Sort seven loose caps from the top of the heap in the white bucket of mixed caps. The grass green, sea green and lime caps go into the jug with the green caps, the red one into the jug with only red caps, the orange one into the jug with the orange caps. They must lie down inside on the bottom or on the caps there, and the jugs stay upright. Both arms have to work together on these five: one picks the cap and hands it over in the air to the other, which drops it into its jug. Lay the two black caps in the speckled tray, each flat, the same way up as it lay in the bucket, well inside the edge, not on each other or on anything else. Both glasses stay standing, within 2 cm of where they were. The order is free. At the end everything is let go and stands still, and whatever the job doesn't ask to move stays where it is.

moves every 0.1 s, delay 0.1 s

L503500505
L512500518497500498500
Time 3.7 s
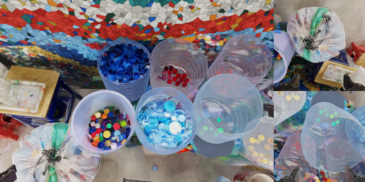C567 R614638299490586550402502478087 L397643245488588545403499476087

L526501537493501496500
L544504561489501495500
L564510582484502493500
L583520599481502493500
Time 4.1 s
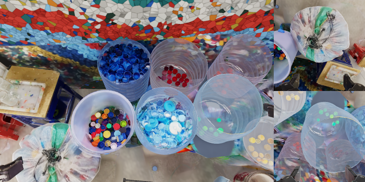C567 R614638299490586550402502478087 L402644252491591541403501477087

L570519581484501494500
L582529587482501495500
L594541589481500495500
L577535570484500497500
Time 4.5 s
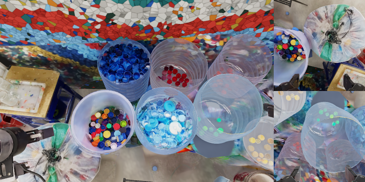C567 R614638299490586550402502478087 L419648274497596527403503478087

L588546573483500497500
L593555569483500498500
L574546553486500499500
L576551549486499499500
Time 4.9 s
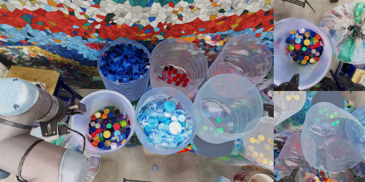C567 R614638299490586550402502478087 L440659293500599513403503477087

L569549541488499500500
L558542532490499500500
L541530522493499500500
L526519513496500500500
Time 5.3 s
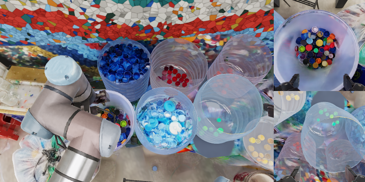C567 R614638299490586550402502478087 L456670304500600503403501476087

L514510507
L507505504
L504502502
L502501501
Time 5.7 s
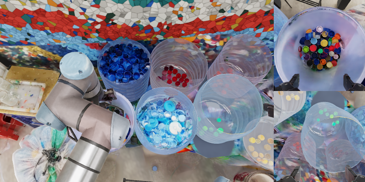C567 R614638299490586550402502478087 L460674306500600500403500476087

hold
hold
hold
hold
L501505499500499500460
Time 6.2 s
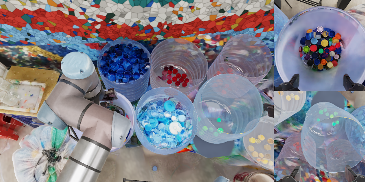C567 R614638299490586550402502478087 L461674306500600500403500477087

L502511497500499500460
L503517496500499500460
L503521494
L503522493500499500473
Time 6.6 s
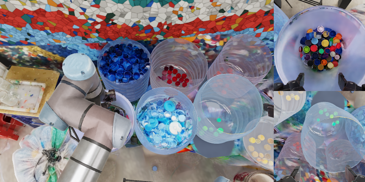C567 R614638299490586550402502478087 L461676306500600500403500476062

L503522492500498500489
L504523492
L504523492
L504523493499496500500
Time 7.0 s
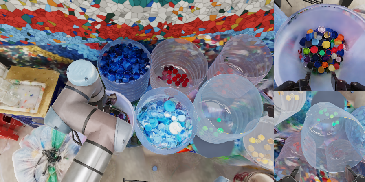C567 R614638299490586550402502478087 L462681305500600500403500475044

L504523493499493500500
L504524493499491500500
L505524493499489500500
L505525493499488499500
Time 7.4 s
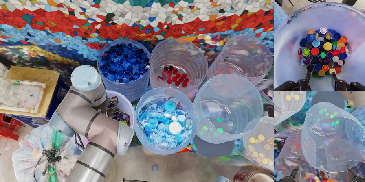C567 R614638299490586550402502478087 L464687303500600500405500470043

L504521494499490499500
L504521494499489499500
L504522494499487499500
L504523494499486500500
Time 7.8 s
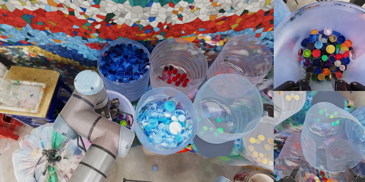C567 R614638299490586550402502478087 L465692302501600499408501461043

L504524494499485500500
L503520495499487500500
L503520495499487500500
L503521495499486499500
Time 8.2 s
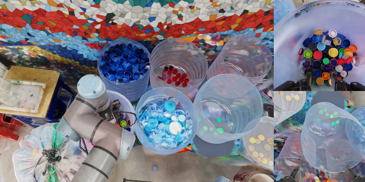C567 R614638299490586550402502478087 L466697301502600499413501451043

L504523495499485499500
L504523494499484499500
L504524494499484499500
L504524494499484500500
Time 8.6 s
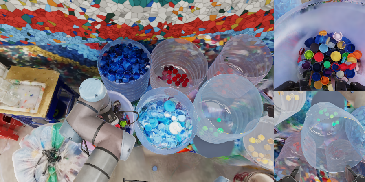C567 R614638299490586550402502478087 L467702300503600499420501441043

L504525495498484500500
L503524495498484500500
L502520496499487500500
L502518496499489500500
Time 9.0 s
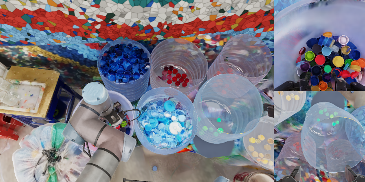C567 R614638299490586550402502478087 L468707299503600498428501430043

L502517496499490500500
L502517496499491500500
L502517497499491500500
L501516497499492500500
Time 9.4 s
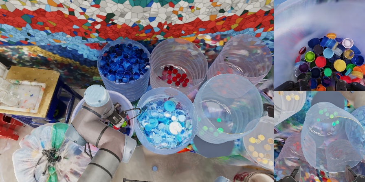C567 R614638299490586550402502478087 L469711298504600498435501424043

L501515497499493500500
L501513497499493500500
L501512497499494500500
L500511497500494500500
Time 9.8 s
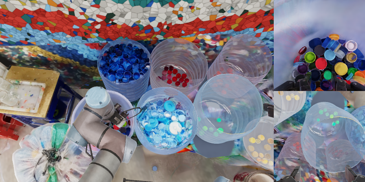C567 R614638299490586550402502478087 L469714298504600497440500420043

L500510498500495500500
L500508498500496500500
L500508498500497500500
L500507498
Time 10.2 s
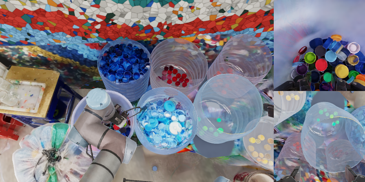C567 R614638299490586550402502478087 L469716298504600498443500418043

L500507498499498500500
L500507498
L499507499499498500500
L499506499
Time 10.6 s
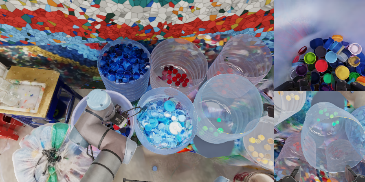C567 R614638299490586550402502478087 L470718298504600497445500417043

L499506499
L499506499500498500500
L499506499
L499505498
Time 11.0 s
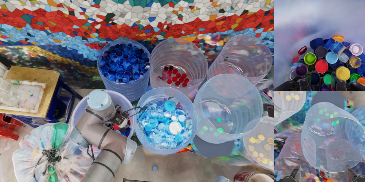C567 R614638299490586550402502478087 L470719298505600497446500416043

L499505498500498500500
L499505498
L499506499
L499506499500498500500
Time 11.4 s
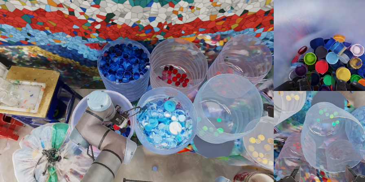C567 R614638299490586550402502478087 L470720298505600498447500415043

L499505499
L499504499
L499502499
L499502499
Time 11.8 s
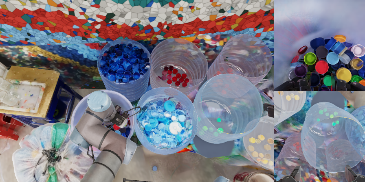C567 R614638299490586550402502478087 L470721298505600498448501415043

L499501499
hold
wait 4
R494501500500500500462 L501504499
R488502500500500500462 L502507498
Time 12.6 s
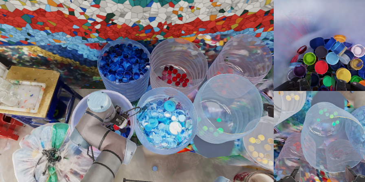C567 R614638299490586550402502478087 L470721297505600498448500414043

R488502500500500500462 L502507498
R485503501 L503510497
R482503501500500500474 L504512497
R480504501500500500489 L504513497
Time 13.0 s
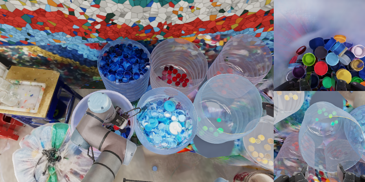C567 R611638299490586550402502478054 L470723297505600498448500414043

R478505501 L503514498
R476505501 L503513498
R476505501 L502513499
R475505501 L502513499
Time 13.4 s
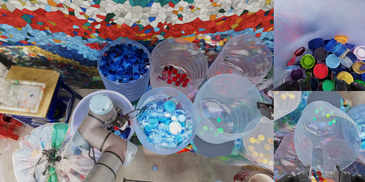C567 R606639299490586550402502478049 L470726296505600498448500414043

R475505501 L502513499
R481504501 L501510500
R481504501 L501509500
R481504501 L501508500
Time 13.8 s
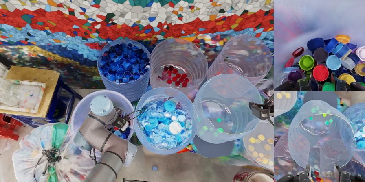C567 R600640299490586550402502478049 L471729296505600498448500414043

R479504501 L501509500
R477505501 L501509499
R476505501 L501508499
R476505501 L501506499
